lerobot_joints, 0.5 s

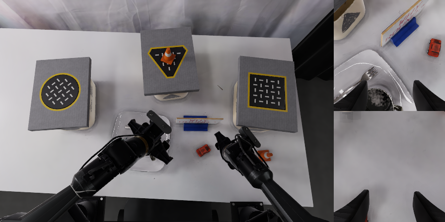R joints 21 86 -44 -10 52 90, 226 -216 70, 9 -13 -99, -83 -55 -1, 53. L joints -49 82 -65 1 47 -4, 258 35 204, 36 -34 -87, -68 -73 0, 52. Camera 148 3 859, 29 2 -96, 4 -100 -1
{"right_j1.pos": 20.7, "right_j2.pos": 86.4, "right_j3.pos": -44.1, "right_j4.pos": -9.9, "right_j5.pos": 51.9, "right_j6.pos": 90.2, "right_grip.pos": 53, "left_j1.pos": -49.1, "left_j2.pos": 81.7, "left_j3.pos": -65.5, "left_j4.pos": 1.2, "left_j5.pos": 46.7, "left_j6.pos": -3.7, "left_grip.pos": 52}

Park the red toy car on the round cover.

{"right_j1.pos": 10.8, "right_j2.pos": 76.5, "right_j3.pos": -32.3, "right_j4.pos": -26.8, "right_j5.pos": 46.8, "right_j6.pos": 90.3, "right_grip.pos": 54, "left_j1.pos": -55.0, "left_j2.pos": 90.1, "left_j3.pos": -65.1, "left_j4.pos": 2.4, "left_j5.pos": 38.9, "left_j6.pos": -5.8, "left_grip.pos": 53}
